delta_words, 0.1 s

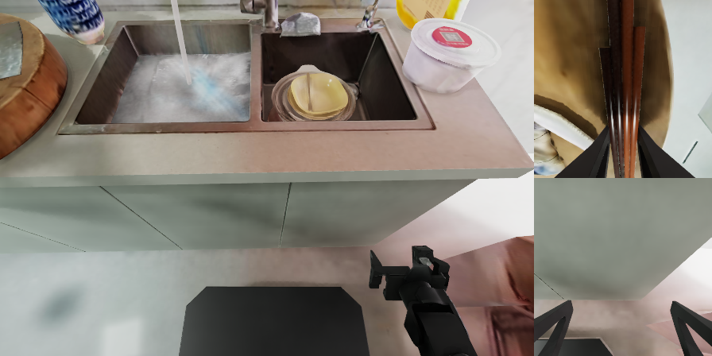R 293 555 115, 9 54 83, 99 -14 -1, 99. L -659 288 202, -3 99 11, 21 12 -97, 26. Base. Camera 377, 0 87 50, 100 0 0

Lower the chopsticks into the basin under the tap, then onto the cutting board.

L right 1 away 1 tipright 1 open 15 B500500500
